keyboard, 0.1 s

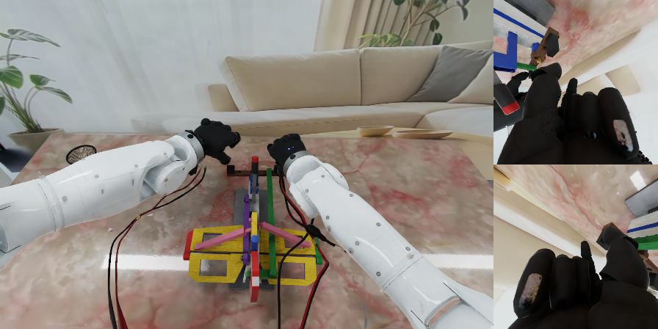R 106 551 521, -22 94 26, 0 27 -96, 33, tips -4 -134 191, 7 -169 187, -26 -133 97, -14 -131 88, 7 -125 77. L -43 508 523, 30 92 23, 25 -32 91, 30, tips -45 130 192, -35 154 186, -41 124 94, -31 126 85, -12 122 85. Camera 689, 1 73 68, 100 -1 0

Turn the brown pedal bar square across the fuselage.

R> a1 w4 x1 L> z2
